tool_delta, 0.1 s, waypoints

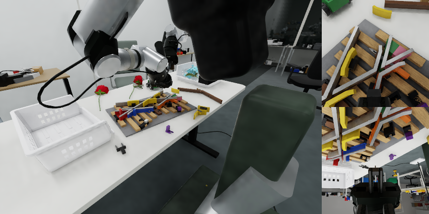R 32 223 893, -18 70 -69, 97 0 -25, 20. L 7 299 794, 18 74 65, 96 0 -27, 13. Camera 447, 0 48 88, 100 0 0

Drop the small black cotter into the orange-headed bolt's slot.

R499500524499500498499 L501500500500500500487
